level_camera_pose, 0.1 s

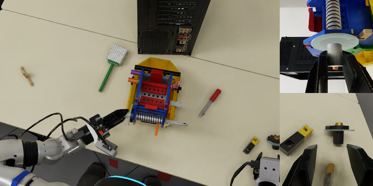R 389 900 105, 35 42 84, 91 -36 -20, 42. L -40 774 208, 86 0 51, 0 100 0, 18. Camera 942, 0 95 32, 100 0 0
R597725276535542584591464480042 L490694302586500551500600500018

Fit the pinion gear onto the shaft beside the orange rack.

R601726276538542582590463477042 L490694302586500551500600500000
